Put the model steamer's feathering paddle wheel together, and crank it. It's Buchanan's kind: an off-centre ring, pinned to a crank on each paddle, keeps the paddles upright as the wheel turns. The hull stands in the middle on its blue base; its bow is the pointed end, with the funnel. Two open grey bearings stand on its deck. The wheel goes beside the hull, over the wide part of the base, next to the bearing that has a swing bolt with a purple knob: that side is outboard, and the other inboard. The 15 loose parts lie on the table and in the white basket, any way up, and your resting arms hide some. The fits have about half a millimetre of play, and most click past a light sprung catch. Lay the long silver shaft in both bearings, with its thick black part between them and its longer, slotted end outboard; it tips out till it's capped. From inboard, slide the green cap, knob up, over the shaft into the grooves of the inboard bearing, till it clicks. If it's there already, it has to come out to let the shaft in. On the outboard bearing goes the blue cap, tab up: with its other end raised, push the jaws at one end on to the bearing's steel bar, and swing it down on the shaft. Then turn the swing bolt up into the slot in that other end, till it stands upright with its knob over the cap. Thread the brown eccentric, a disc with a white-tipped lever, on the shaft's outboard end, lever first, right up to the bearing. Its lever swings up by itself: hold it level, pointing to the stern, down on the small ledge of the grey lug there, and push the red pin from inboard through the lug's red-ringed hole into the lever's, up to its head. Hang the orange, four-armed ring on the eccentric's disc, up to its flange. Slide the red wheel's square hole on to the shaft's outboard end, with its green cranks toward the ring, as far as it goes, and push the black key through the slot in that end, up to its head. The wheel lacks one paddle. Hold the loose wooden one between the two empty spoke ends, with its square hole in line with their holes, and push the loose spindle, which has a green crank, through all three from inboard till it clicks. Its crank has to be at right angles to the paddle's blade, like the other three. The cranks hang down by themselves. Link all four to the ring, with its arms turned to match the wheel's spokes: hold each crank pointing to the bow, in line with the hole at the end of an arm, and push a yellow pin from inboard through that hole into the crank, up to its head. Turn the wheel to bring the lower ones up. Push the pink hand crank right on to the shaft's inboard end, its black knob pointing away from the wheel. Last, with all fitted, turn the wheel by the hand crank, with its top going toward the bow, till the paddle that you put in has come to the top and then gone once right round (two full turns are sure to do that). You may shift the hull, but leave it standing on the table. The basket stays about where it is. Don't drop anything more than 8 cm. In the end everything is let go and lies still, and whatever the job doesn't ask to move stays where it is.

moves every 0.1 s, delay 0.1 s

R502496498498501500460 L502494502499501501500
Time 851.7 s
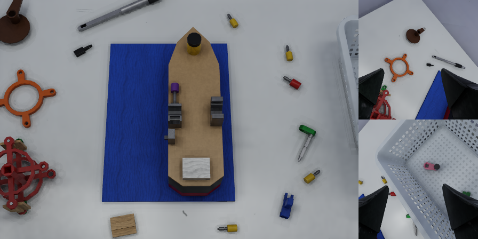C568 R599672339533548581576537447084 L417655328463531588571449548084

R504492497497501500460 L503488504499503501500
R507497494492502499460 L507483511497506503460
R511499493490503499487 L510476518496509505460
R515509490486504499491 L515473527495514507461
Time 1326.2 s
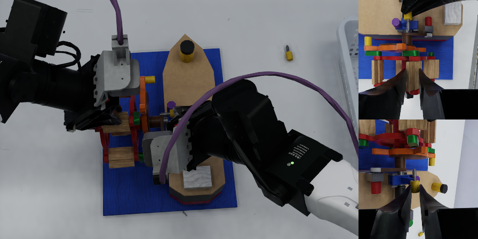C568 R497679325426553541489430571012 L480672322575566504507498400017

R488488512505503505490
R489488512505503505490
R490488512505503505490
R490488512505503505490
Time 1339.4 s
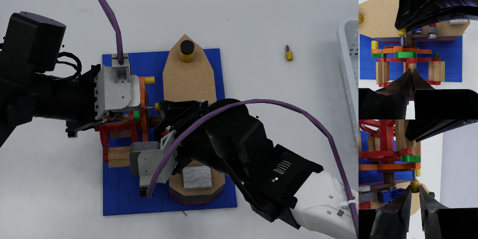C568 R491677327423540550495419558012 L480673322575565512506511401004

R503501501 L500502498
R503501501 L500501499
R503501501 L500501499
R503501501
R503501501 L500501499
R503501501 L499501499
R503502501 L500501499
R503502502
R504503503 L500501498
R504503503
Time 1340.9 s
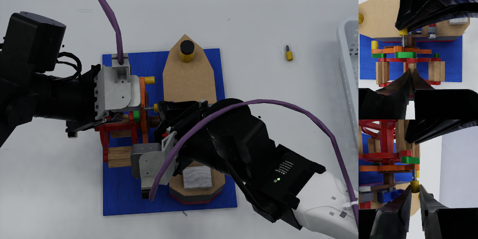C568 R491676326422539548494418557012 L480673322575565512506511401004

R508507506499505498490 L500501499
R507509508499505498490
R506510510500504498490
R506510511500505498490
R505510511500505498490
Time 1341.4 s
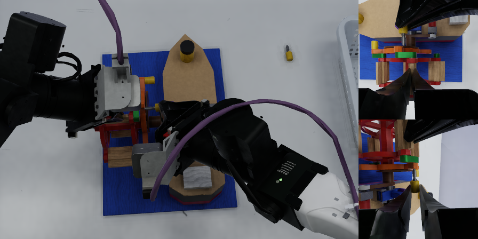C568 R492675326422539549495418557012 L480673322575565512506511401004

R503510509500504498490
R503510508500504498490
R503510508500504498490
R503510508500504498490
R503510508500504498490
R503510508500504498490
R502510507500504498490
R502509506500503498490
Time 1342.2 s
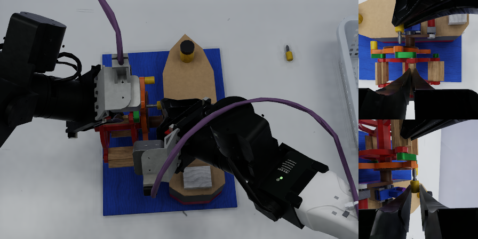C568 R492676327423539550495418557012 L480673321576564512506511401004

R502506503
R502502502
R502502501
R502503501
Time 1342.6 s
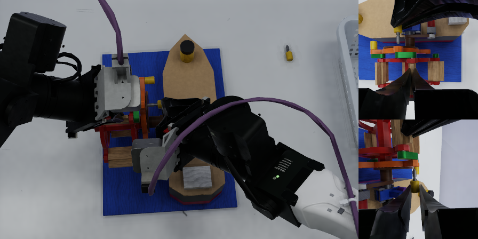C568 R492677328424540551495418557012 L480673321576564512506511401004

R502503501
R502503501
R502503501
R502503501
R502503501
R502503501
R501503500
R501503500
R501503499
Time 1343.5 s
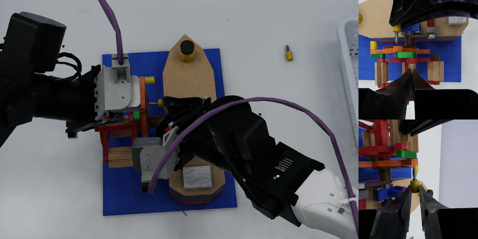C568 R493677329424540551496418557012 L480673321576564511506511401004

R500503499
R499505497
R497506495499499498490
R496506495
R495507495
R494506495500499498490
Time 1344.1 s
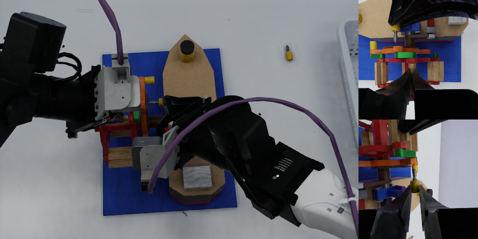C568 R493677329425540552496418557012 L480673321576564511506511401004

R492504494501499499490
R490502494
R489501494502498500490
R492501495
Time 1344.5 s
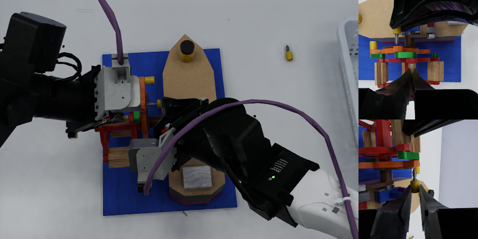C568 R492678329425540553495418556012 L480673321576564511506510401004

R494500495
R495499495
R495500495
R495501494
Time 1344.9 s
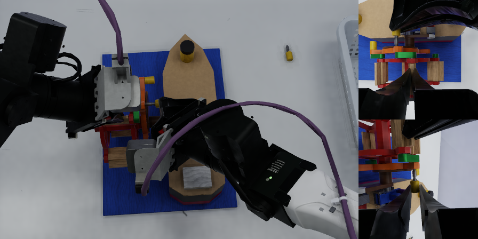C568 R491678329425540553495417555012 L480673321576564511506510401004

R495501494
R495501494
R495501494
R495501494
R496501494
R496501495
R496501495
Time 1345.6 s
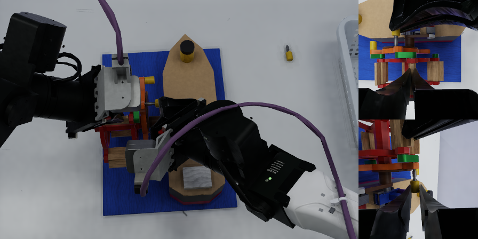C568 R491678329426540554495417555012 L480673321576564511506510401004

R496501495
R501500498498498501490
R506500501496497502490
R507500501496497502490
R509499499495496501490
R511498496495497500490
R509497493496497500490
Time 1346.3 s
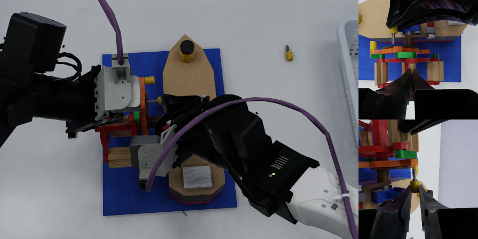C568 R493679330424540552495418557012 L480673321576564511506510401004

R508496493496498500490
R507494493497498501490
R504496493
R501496492
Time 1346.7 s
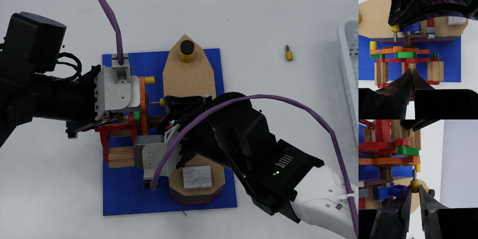C568 R493679330424541550495419558012 L480673321576564511506510401004

R501496492
R500496492499499500490
R499496493
R498496493500500501490
R497496493501500501490
R499496495
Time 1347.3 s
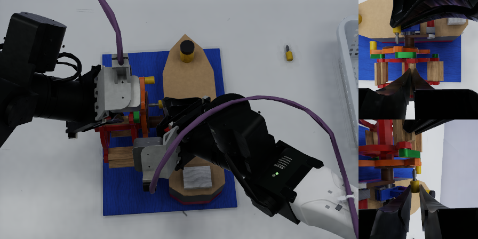C568 R492679329424541550494419558012 L480673321576564511506510401004

R500495496
R501496497
R501497497
R501497497
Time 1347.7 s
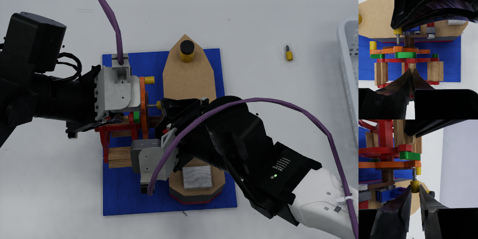C568 R492678328424541550494418557012 L480673321576564511506510401004

R501497497
R501497497
R501497497
R501497497
R501497497
R501497497
R501496498
R501495499
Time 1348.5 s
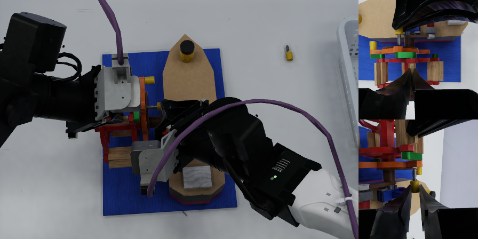C568 R492679328424541550494418557012 L480673321576564511506510401004

R501497500
R501499500
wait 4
R500498501
R500497502499500502490
R498497501500500501490
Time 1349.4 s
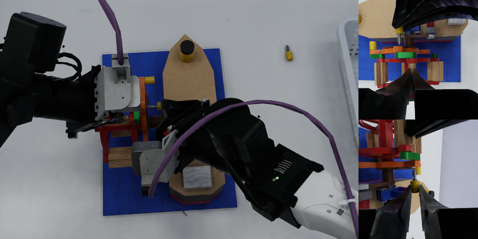C568 R492678328423540550494418557012 L480673321576564511506510401004

R496497500
R494497500502500501490
R493497500
R492497500
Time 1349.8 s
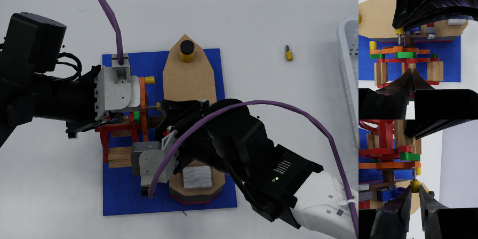C568 R491677327423539550495418556012 L480673321576564511506510401004

R493499501502500501490
R494500501
R494500501
R494501500
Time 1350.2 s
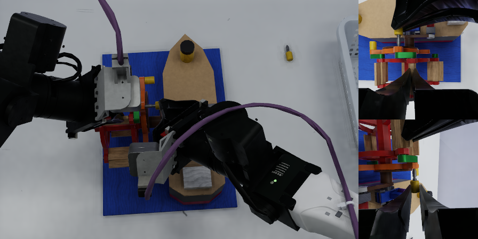C568 R491676328424538552496417555012 L480673321576564511506510401004

R494502500
R494502500
R494502500
R494503500
R494503499
R494503499
R494503499
R494503499
R494503499
R494503499
R495503499
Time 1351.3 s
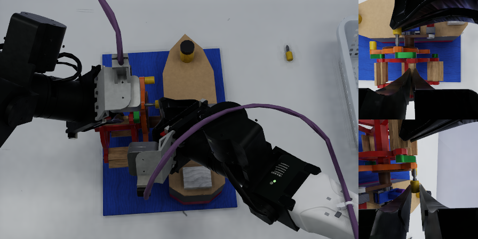C568 R491676328424538553496416555012 L480673321576564511506510401004

R495502499
R495501498
R495501497
R495501497
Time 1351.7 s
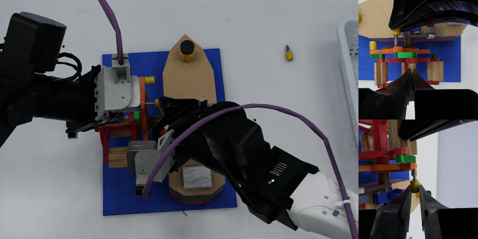C568 R491677329425538554497416554012 L480673321576564511506510401004

R495502496499497500490
R495502496499497499490
R496503495499497499490
R496504495498497499490
R496504495498497499490
R496504495498497499490
R496504495498497499490
R496504495498497499490
R496504495498497499490
R497503495498497499490
R497503495498497499490
hold
R504499503
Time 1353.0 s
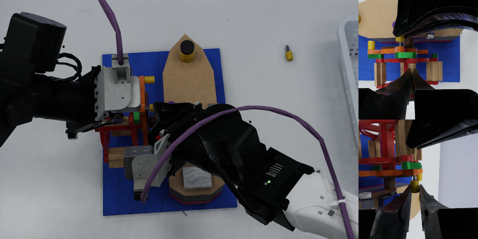C568 R489678327423538550495417555012 L480673321576564511506510401004

R504499503 L499500502
R504499503 L499500502
R504499503 L499500502
R504499503 L499500502
R504499503 L499500502
R504499502 L499500502
R504499502
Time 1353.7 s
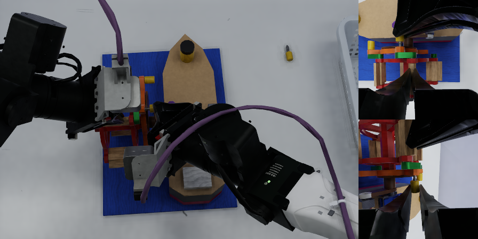C568 R489678327423539550494417555012 L480673321576564510506510401004

R504499502
R504500502
R503499503 L499500502
R501499503501502500490 L499500502
R499499503502502500490
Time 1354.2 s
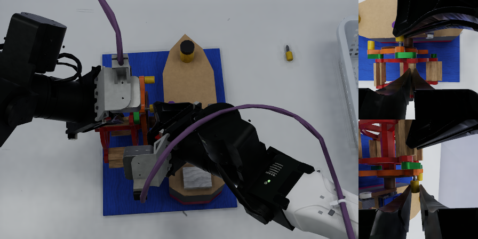C568 R489678327423539550494417556012 L480673321576564510506510401004

R498499502503502500490
R496499502504502500490
R494499502504502500490
R493499502505502501490
R492499502505501501490
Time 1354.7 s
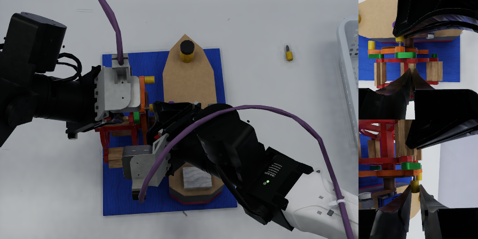C568 R489678327423539551495417555012 L480673321576564511506510401004

R493499501504500501490
R494500500504500500490
R496500499503500500490
R496500499503500500490
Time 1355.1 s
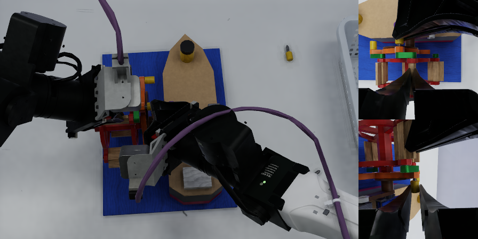C568 R488678327423537552496416554012 L480673321576564511506511401004

R496500499503500500490
R496500500
R496500500
R496500499
R496500499
R497500500
R496500499
R496500499
R496500499
R496500499 L500501499500500500514
R495501499502498500490 L500501499500500500513
R496500499502498500490 L500501499500500500511
R498499502 L500499498
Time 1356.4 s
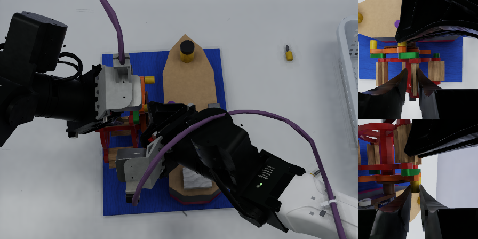C568 R487678327423537552495415553012 L480673322575565512506511401015

R498499501502499501490 L500499497
R497499501 L500499497
R497499501 L500499497
R497499501 L500499497
R497499501 L500499497
R497499501 L500499497
R497499501 L500500497
R497499501 L500500497
R497499501 L500500497
R497499501 L500500497
R497499501 L500500497
R497499501 L500499497
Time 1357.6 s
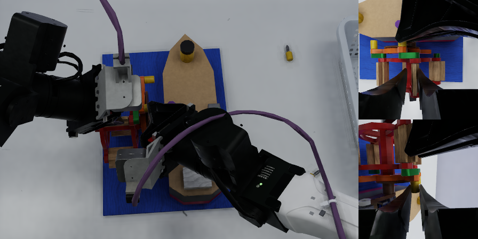C568 R487678327423537552495415553012 L480673322575565512506511401015

R497499501 L500500497
R497499501 L500500497
R497499501 L500500497
R498499500501500500490 L499499500495500499517
R500500499 L497499503491500499517
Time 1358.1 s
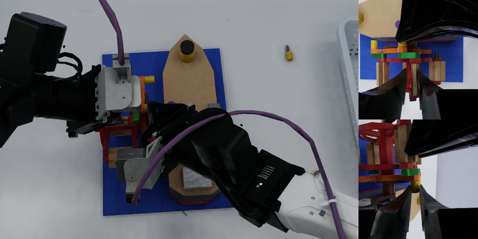C568 R487678327423537552495415553012 L480673322575565513506512401017

R500500499500500500514 L497498504488500498513
R500500499500500500514 L499489511490500497500
R507497497500500500512 L503480514498501494500
R518493499 L506478513504501493500
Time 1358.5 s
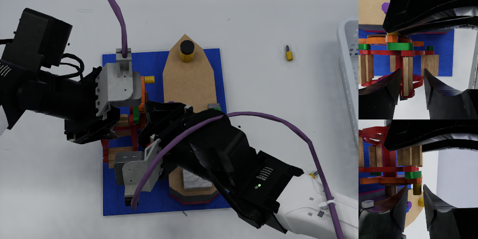C568 R485678325422538550493415553024 L478679321572570502508495400032

R528488500501503500500 L506484510506502493500
R534484498501503500500 L506488511506502494500
R537484498501504500500 L506489511506501494500
R536487500501504499500 L505489511506501494500
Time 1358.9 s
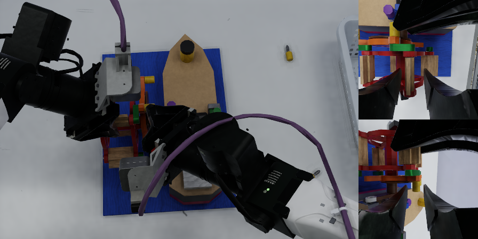C568 R487675323420536548494415553025 L478679321572569501508493401032

R534496503499506498500 L505488512507501494500
R533502506497507498500 L506486513507501494500
R534504513495511499505 L505483520508501494500
R537505518494514501505 L505481526508501494500
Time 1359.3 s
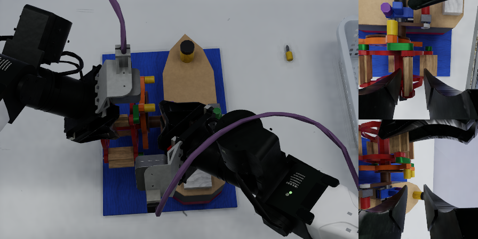C568 R492671323420535549495415553025 L478680320572569500508492401032

R541505525491518504500 L504481533508501494500
R545505529489522507500 L504478537508501494500
R548507533486525509500 L504478537509501494500
R549509533485526511500 L504479536509502494500
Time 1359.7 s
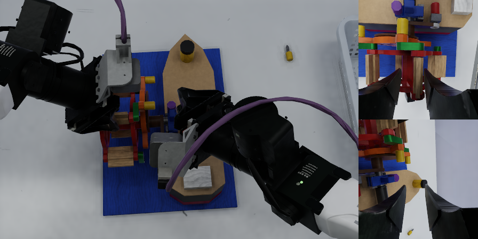C568 R500671329425536556505419558029 L477681325572569500508491401032

R550512534485527511500 L503484535509502494500
R549515534485527512500 L503487536510502494500
R548519534485528512500 L502490535510501495500
R547522534484528512500 L503491535511501495500
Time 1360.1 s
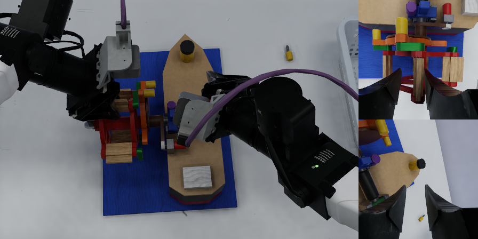C568 R511673338434536566525428565029 L477683330573568498508489401032

R547523534485528512500 L503492536512501495500
R547522534485528512500 L501495537512501496500
R547519534487529512500 L500496535512500496500
R546517533487529513500 L498496533512500498500
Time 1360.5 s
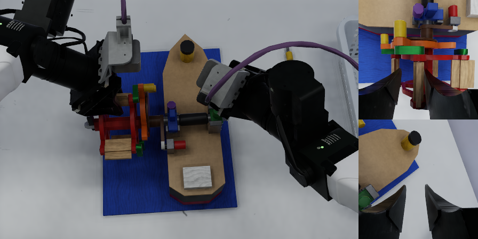C568 R523683347446544572547445569029 L479684334575566497506488401032

R545514533488529513500 L498489526512500499500
R545510534489529513500 L499482520511500500500
R545510533490529512500 L498475519511499500500
R545513531489529512500 L498468518511499500500
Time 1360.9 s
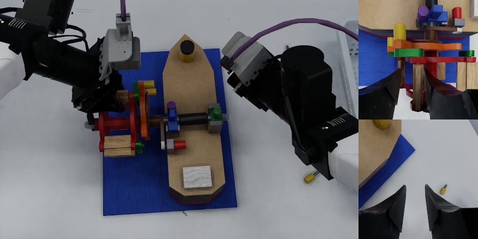C568 R532689354456549576564458564029 L479685334576565497506489401032

R544515527488529511500 L498463516511499500500
R543515524487528510500 L500460514511499499500
R542514521487527509500 L501461510511500499500
R541514518487527508500 L502461505511500499500
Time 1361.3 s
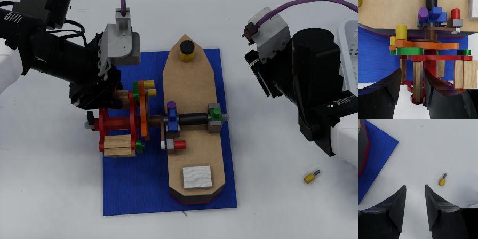C568 R540695361467554577580473553029 L478682335575566497506489401032

R540513515487526508500 L503462497511500498500
R539513512487525507500 L504461490511500498500
R537510510488523506500 L505463482511500497500
R536509509489522505500 L505470474508499498500
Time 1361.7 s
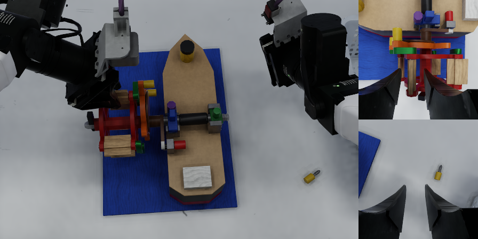C568 R547699366475560576590486541029 L478676332575567499506493400032

R534508508490521504500 L505478473506499498500
R533507507490521503500 L506482476505498498500
R529505504493517502500 L505485488505498498500
R528503504494516501500 L505488495505498498500
